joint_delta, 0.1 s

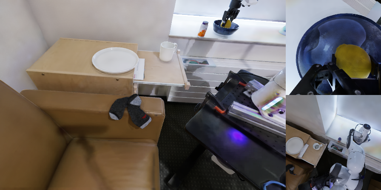R joints -58 55 9 -67 -9 120 -35, 466 -591 67, -3 3 -100, 25 97 2, 62. Camera 107 628 417, 48 -50 -72, -68 -73 5

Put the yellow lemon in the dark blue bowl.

R500531501531496522484460
